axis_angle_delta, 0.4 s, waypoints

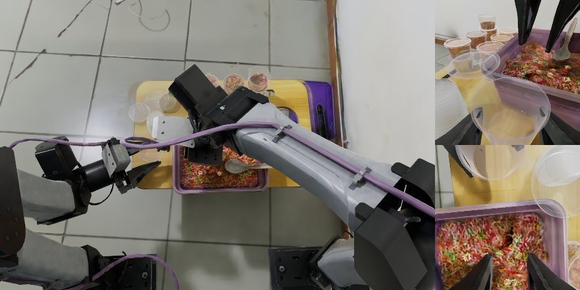R 255 31 109, 10 32 -94, 99 -9 8, 28. L 249 130 75, 40 -91 -15, -92 -40 1, 45. Camera 60 1 727, 30 -3 -95, -4 -100 2

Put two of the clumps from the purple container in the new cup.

right position: 0.4 -4.6 -2.0; rotation: -0.94 -0.27 -0.18 10.4; gripper: 2.8
left position: 0.0 0.0 0.0; rotation: -0.67 -0.07 -0.74 0.1; gripper: 4.3
